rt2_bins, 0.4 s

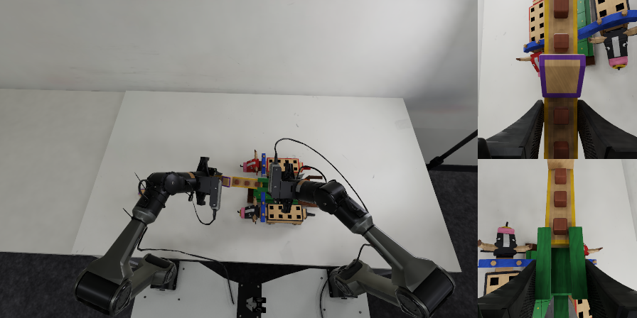R 245 -48 238, 41 55 -72, 88 -2 48, 42. L 262 124 226, 40 -52 -76, -87 5 -50, 31. Camera -81 34 996, 48 3 -88, 4 -100 -1

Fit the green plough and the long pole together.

0 128 128 128 128 128 128 255 126 119 127 125 128 130 255
